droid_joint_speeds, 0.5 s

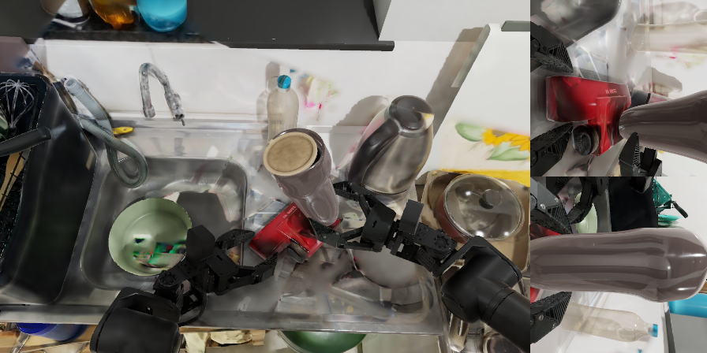R joints 1 -43 29 -87 -33 -21 25, 467 -150 104, 67 73 -13, 74 -67 4, 79. L joints -5 20 -28 -94 16 24 -35, 429 -39 21, 38 -83 -41, -83 -50 25, 76. Camera 160 30 820, 48 -11 -87, -23 -97 0

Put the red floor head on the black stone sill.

[0.00, 0.00, 0.00, 0.00, 0.00, 0.00, 0.00, 0.60, 0.00, 0.00, 0.00, 0.00, 0.00, -0.01, 0.00, 0.74]
